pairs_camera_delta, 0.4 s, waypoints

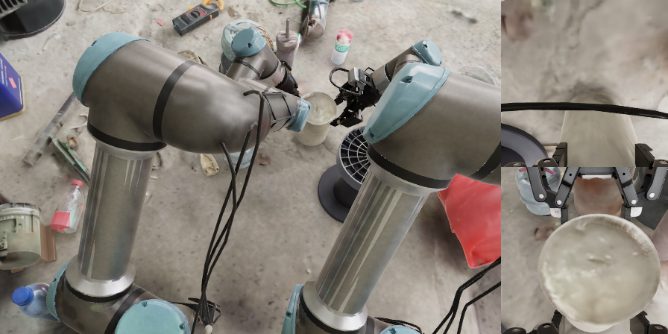R 245 -157 1103, -54 34 77, 7 -89 44, 64. L 145 -164 1102, 50 40 77, 6 -90 43, 65. Camera 1034, 2 -45 -89

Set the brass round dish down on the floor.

R: position x=+0 y=+3 z=+4 rotation rx=+0.3 ry=-0.2 rz=+0.1 grip=-38 | L: position x=+7 y=+5 z=+4 rotation rx=-0.2 ry=+0.4 rz=+0.2 grip=-39
